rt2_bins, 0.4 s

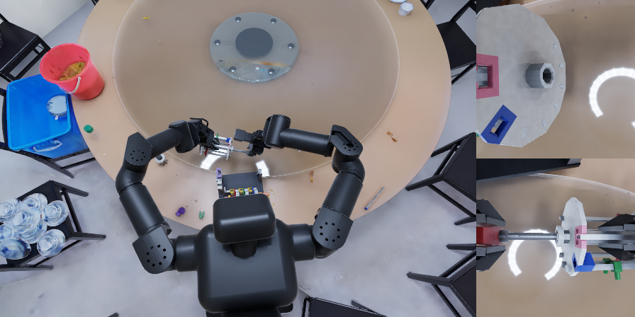R 443 -74 120, 10 31 -95, 96 -26 1, 24. L 491 93 107, -11 -41 -90, 96 -27 0, 20. Camera 10 4 1258, 33 -1 -94, -9 -100 -2

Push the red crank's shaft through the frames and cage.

0 126 120 127 128 128 128 255 128 128 128 128 128 128 255
